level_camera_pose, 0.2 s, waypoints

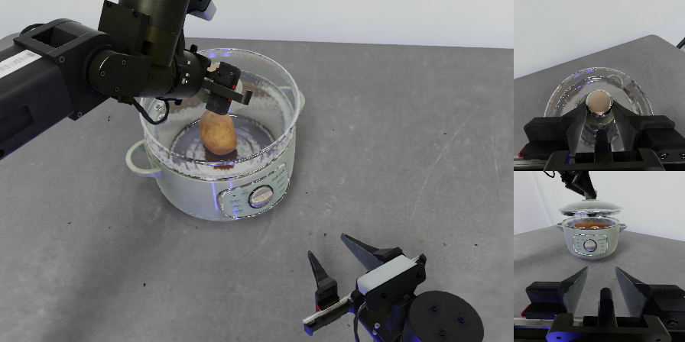R 98 498 228, -45 27 85, 89 0 46, 50. L -58 384 431, 37 67 65, 87 0 -50, 44. Camera 606, 0 81 58, 100 0 0
R525624307455527585589500546050 L486596358537567565587500450044

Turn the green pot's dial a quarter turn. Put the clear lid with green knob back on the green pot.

R525625307455527585589500546052 L485598358539559571587502451022
